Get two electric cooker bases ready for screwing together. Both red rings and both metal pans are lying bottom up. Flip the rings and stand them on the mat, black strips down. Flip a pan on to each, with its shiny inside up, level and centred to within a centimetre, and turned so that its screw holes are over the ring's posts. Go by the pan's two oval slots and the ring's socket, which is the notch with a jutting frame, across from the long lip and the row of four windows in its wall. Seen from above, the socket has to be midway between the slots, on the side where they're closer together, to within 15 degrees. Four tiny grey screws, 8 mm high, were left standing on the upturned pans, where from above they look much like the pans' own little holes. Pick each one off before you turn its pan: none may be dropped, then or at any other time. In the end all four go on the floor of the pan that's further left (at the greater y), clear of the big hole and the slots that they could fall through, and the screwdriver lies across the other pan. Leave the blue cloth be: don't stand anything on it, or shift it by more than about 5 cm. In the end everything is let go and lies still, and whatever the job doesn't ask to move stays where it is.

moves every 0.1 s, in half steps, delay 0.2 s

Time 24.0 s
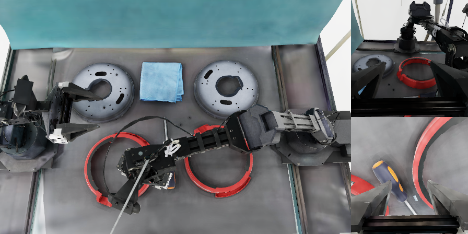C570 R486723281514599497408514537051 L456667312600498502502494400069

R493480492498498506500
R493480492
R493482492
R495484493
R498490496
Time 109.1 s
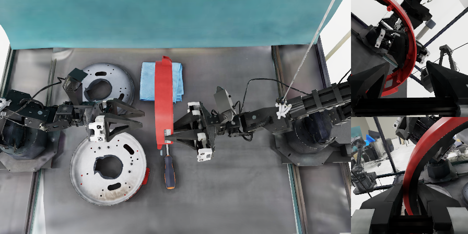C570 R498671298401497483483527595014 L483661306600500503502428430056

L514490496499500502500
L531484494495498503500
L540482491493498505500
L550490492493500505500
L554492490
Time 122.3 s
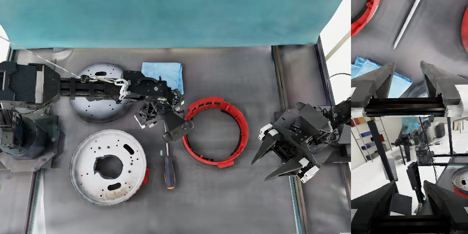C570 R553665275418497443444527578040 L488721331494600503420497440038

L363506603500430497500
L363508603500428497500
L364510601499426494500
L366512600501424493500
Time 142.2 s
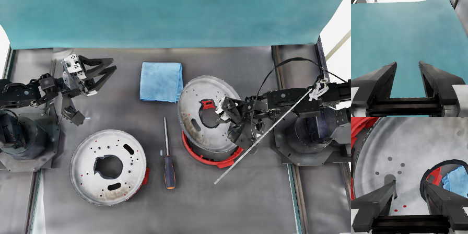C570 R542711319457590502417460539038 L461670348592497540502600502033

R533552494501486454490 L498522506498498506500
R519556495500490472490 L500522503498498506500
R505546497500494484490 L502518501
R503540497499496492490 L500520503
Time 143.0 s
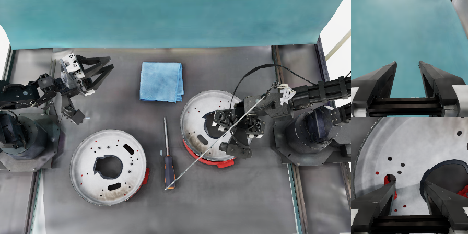C570 R551725318497600501403497526038 L459673350589499545500600501033

R510510498501498493490
R510510498499498494490
R508508499
R506506499
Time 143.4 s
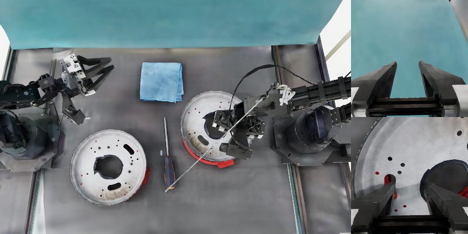C570 R552725318498600501403498525038 L459674350589500545500600500033

R503504500
R501502498
hold
hold
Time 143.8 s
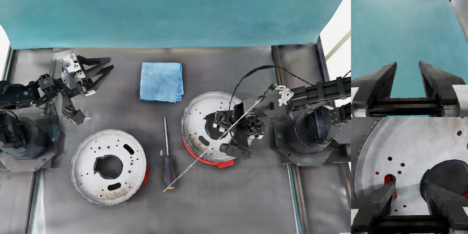C570 R553726318500600501403500525038 L459673350590500545500600500033

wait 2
R500504500
R500508497498502499490
R498514496
R498520496
R497520497
R498518499
R499512502
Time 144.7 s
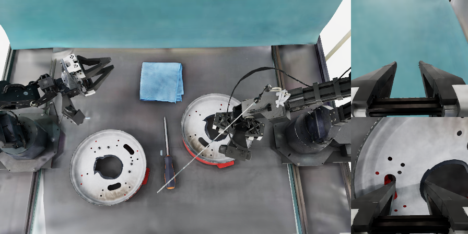C570 R553729318501600500403501525038 L459673350590500545500600500033

R500510500
R500504500
hold
hold
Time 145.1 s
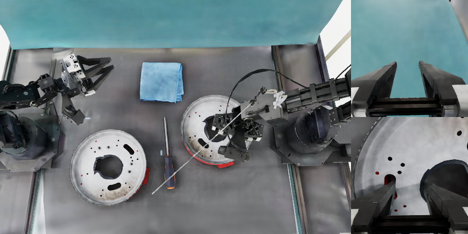C570 R553731317501600500403501525038 L459673350590500545500600500033

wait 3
R500500500501500498514
R500500500501500498510
R500498500500500500509
R499496502
R499494502
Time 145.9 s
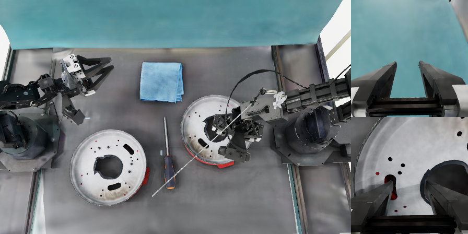C570 R553731317501600501403501525047 L459673350590500545500600500033

R499492502
R497484500
R496476502
R493458502
R490444502
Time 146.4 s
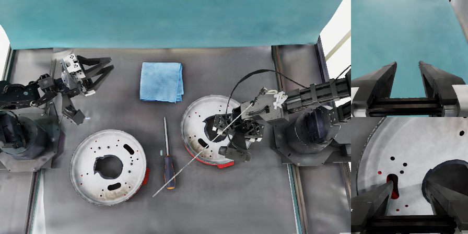C570 R553731317502600501403502525047 L459673350590500545500600500033

R490422502
R489406501
R477400494501496511507
R468400489502494517507
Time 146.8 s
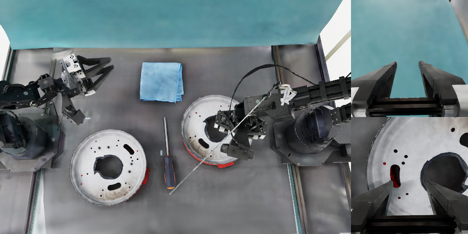C570 R554721317502600500403502525047 L459673350590500545500600500033

R439396471506484525500
R420396459509478528500
R392414439511474524500
R377434429512474517500
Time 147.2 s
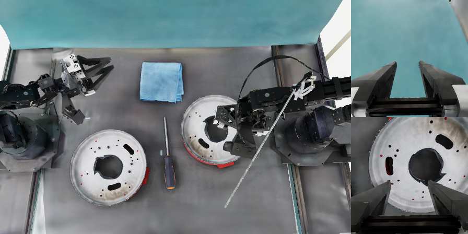C570 R548705314494600502402493519054 L459673350590500545500600500033

R370484426516476503500
R368518425519478495500
R376558428520482488500
R383580431520484485500
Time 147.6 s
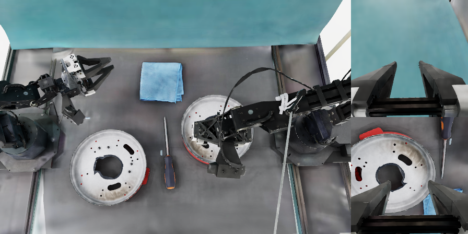C570 R528698302487599509401487503054 L459673350590500545500600500033

R397590443518488487500
R406588447518492491500
R427574459514494496500
R446560472508496499500
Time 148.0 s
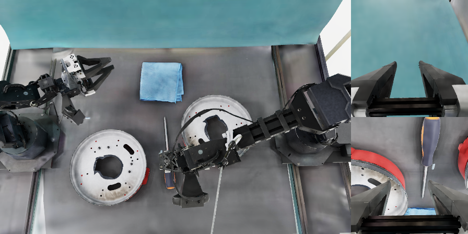C570 R509714291496598520400498493054 L459673350590500545500600500033

R464534484
R478518492
R483498496
R487488497
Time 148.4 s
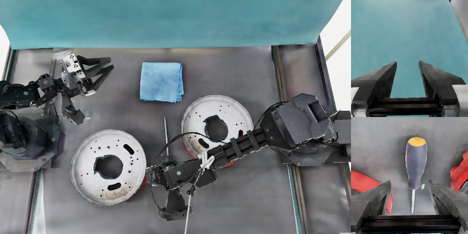C570 R502727286500597525400503491054 L459673350590500545500600500033

R487482497
R488482496
R487480497
R490480497
R491484498
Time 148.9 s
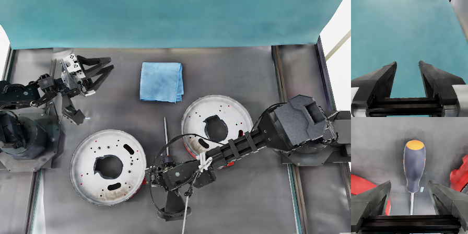C570 R501728286500597525400502491054 L459673350590500545500600500033

R494484498
R496488499
R497488500
R497490500
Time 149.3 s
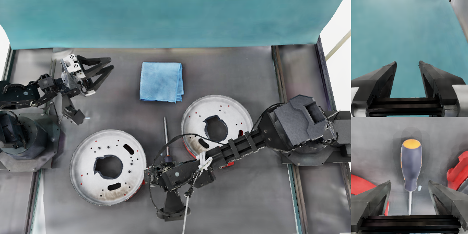C570 R501727286499597525400501491054 L459673350590500545500600500033

R500492500
R498496499
hold
hold
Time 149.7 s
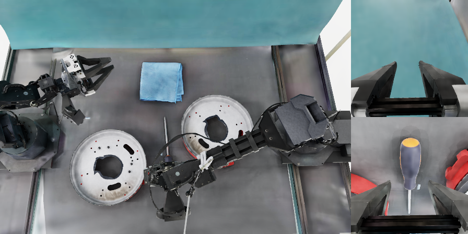C570 R500726286498597525400500491054 L459673350590500545500600500033

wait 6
R500506500
R501512498
R501524498501502498500
R501536498
R503546500
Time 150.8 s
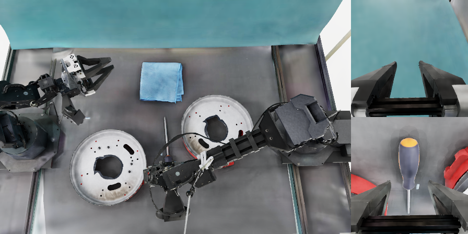C570 R500726286497597524400499491054 L459673350590500545500600500033

R507556501502500494500
R509558505502500494500
R512560504503500493500
R513552506503500493500
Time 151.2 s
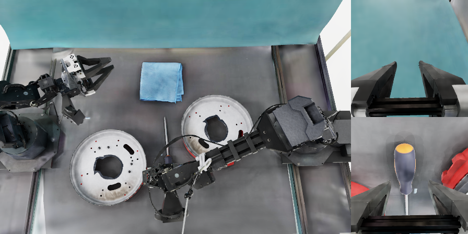C570 R499729285495597524400497492054 L459673350590500545500600500033

R515548507503500493500
R513538506503500493500
R513534506503500493500
R515530504503500493500
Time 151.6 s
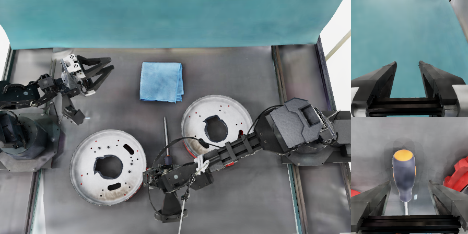C570 R498733285495597524400497492054 L459673350590500545500600500033

R513528506503500493500
R513528506503500493500
R513528506503500493500
R512522504502500494500
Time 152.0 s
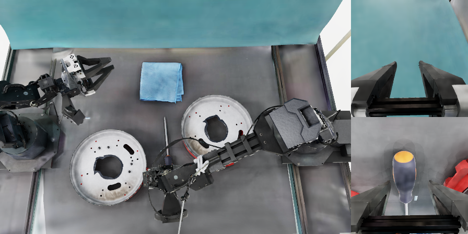C570 R499734285496597524400497492054 L459673350590500545500600500033

R507512503
R504508501
R502504501
hold
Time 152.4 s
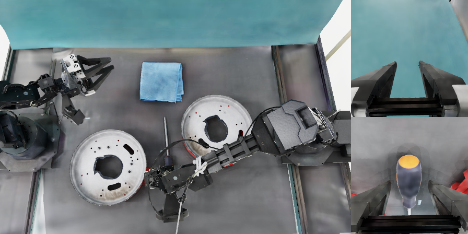C570 R500737285498597525400500492054 L459673350590500545500600500033

hold
hold
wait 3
R500500500500500500460
R498500499500500500460
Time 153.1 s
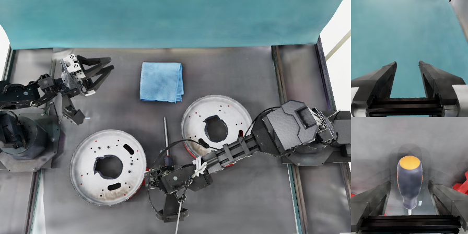C570 R500737285498597525400500492054 L459673350590500545500600500033

R500500500500500500460
R498500499500500500470
R500500500500498500470
R500500500500500500470
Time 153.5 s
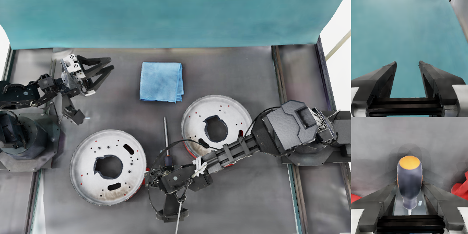C570 R500737285498597525400500492030 L459673350590500545500600500033

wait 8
R500490500
R500478500
R499452502
R497428500
R499396502495502509490
R502376510493504515490
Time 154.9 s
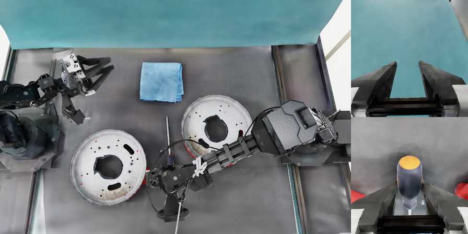C570 R502736286502596527400504493030 L459673350590500545500600500033

R520362524491510521490
R540360540491518521490
R566382561494528513490
R584408578497536507490
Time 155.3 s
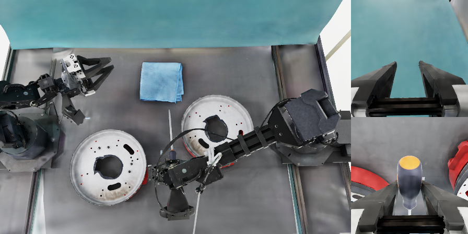C570 R504718287496597523400497495030 L459673350590500545500600500033

R587462577501536496490
R580502572503536490490
R557534551503524487490
R535542533502516491490
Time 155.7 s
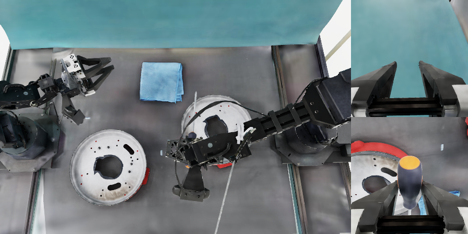C570 R518706298499597523401495515030 L459673350590500545500600500033

R515534517501508498490
R505528509
R501518508
R499510507
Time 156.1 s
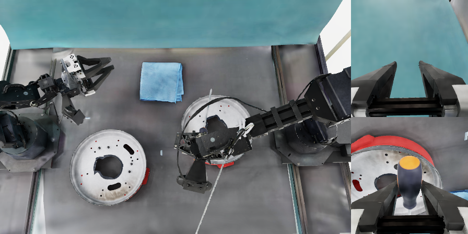C570 R524712303506597524403500523030 L459673350590500545500600500033

R499504507
R499504507
R499504507
R501504506
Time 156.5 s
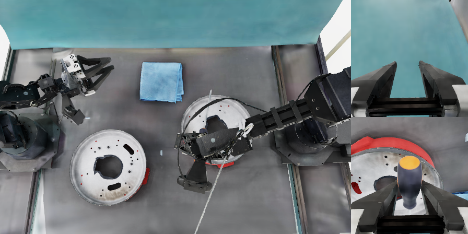C570 R524714303505597524403499523030 L459673350590500545500600500033

R499502504
hold
hold
hold
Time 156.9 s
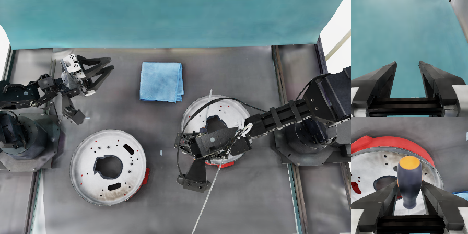C570 R524714303505597524403500523030 L459673350590500545500600500033

hold
R502504501
R502508501
R500514503498500499490
R500518503
R500518503
R500514500
R501510498
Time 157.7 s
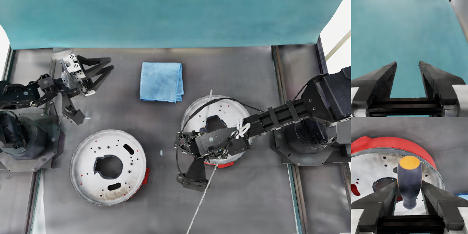C570 R524717304506597524403500524030 L459673350590500545500600500033

R498508499
R500504497
R500502497
hold
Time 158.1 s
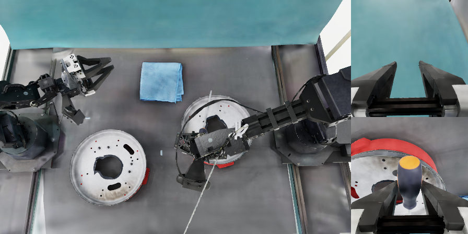C570 R524718304506597524403500524030 L459673350590500545500600500033

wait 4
R500500500500500500519
R500498500500500500519
R498496499500500500516
hold
hold
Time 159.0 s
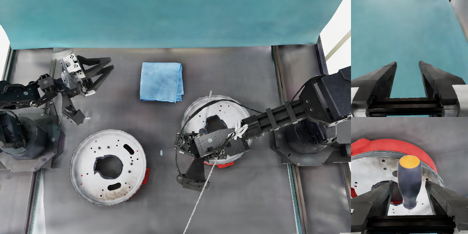C570 R524719304506597524403500524047 L459673350590500545500600500033

hold
R498484499
R498472499
R497444497
R494418495
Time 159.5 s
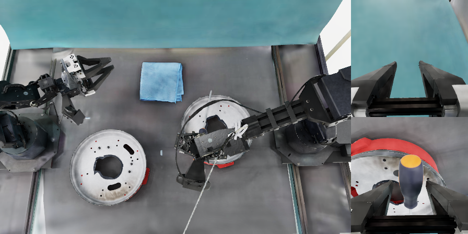C570 R525718304508597524403502524047 L459673350590500545500600500033

R498412478499492504500
R503420461499486504500
R513442420499472504500
R520456385497462503500
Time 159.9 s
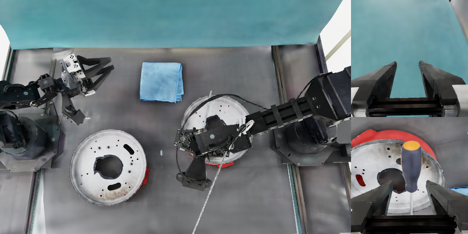C570 R525710304509597525403502525047 L459673350590500545500600500033

R525466371497458503500
R525470374496460505500
R517478409496470505500
R509484438497480503500
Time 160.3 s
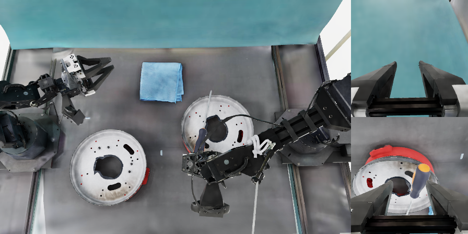C570 R529703286503597526400502505047 L459673350590500545500600500033

R501490470500490503500
R497494487
R498494490
R496494492
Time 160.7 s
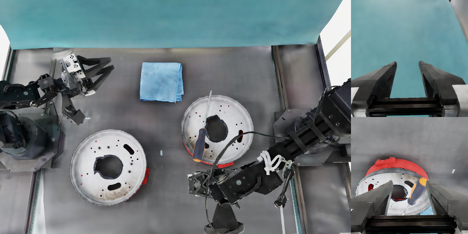C570 R531701277500597525400501495047 L459673350590500545500600500033

R496494492
R498496493
hold
hold
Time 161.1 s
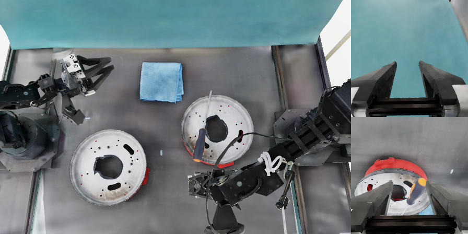C570 R531701276499597525400501494047 L459673350590500545500600500033

hold
hold
hold
hold
